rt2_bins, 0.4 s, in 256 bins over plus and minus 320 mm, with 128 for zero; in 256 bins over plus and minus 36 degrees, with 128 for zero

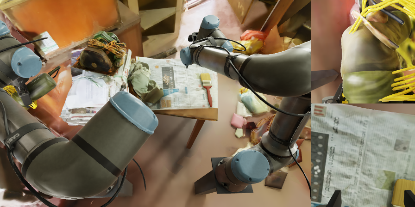R 591 -191 95, 7 6 -100, 19 -98 -5, 87. L 273 564 298, -18 25 -95, 82 57 0, 77. Camera -124 36 931, 49 0 -87, -3 -100 -2

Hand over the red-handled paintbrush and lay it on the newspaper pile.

0 107 104 117 119 139 100 0 128 128 128 128 128 128 149
